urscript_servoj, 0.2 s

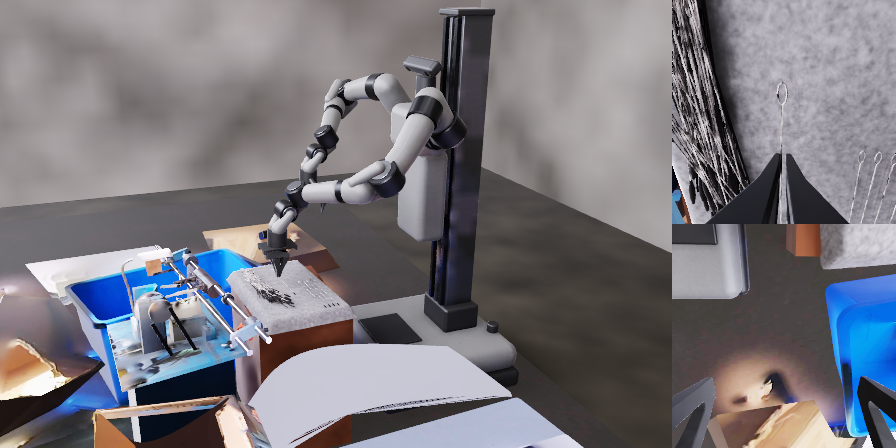R joints -53 73 -74 -142 -7 57 -57, 309 -170 139, 2 1 -100, 100 3 2, 89. L joints -47 21 -65 -86 -17 57 -64, 475 66 39, 1 -1 -100, -99 -11 -1, 4. Camera 888 1776 830, -31 -89 -34, -94 33 0
servoj([-0.9254, 1.2711, -1.2896, -2.4720, -0.1284, 0.9978, -0.9970]) # right
rq_move(2) # right
servoj([-0.8126, 0.3617, -1.1278, -1.4984, -0.3051, 1.0002, -1.1200]) # left
rq_move(244) # left

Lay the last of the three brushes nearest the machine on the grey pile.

servoj([-0.8160, 0.3528, -1.1261, -1.4869, -0.3074, 1.0035, -1.1265]) # left
rq_move(255) # left
